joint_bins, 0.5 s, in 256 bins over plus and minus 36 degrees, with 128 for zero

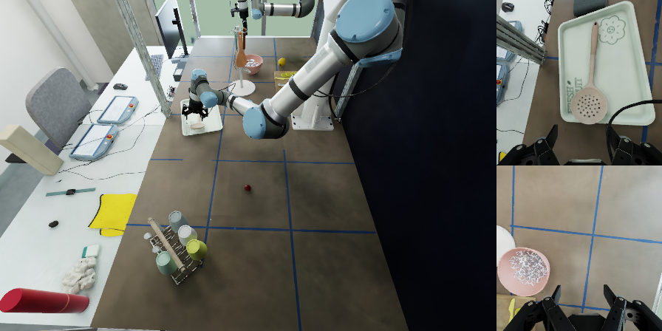R joints 87 -91 103 -105 135 -5, 455 -757 220, -10 1 -100, 9 -100 -2, 88. L joints -50 -145 -58 -115 -110 23, 748 165 112, 29 -3 -96, -95 -17 -28, 88. Camera 388 1139 999, 2 -58 -81, -100 -2 -1

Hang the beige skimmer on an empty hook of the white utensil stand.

128 128 128 128 128 128 255 135 119 135 122 132 130 255
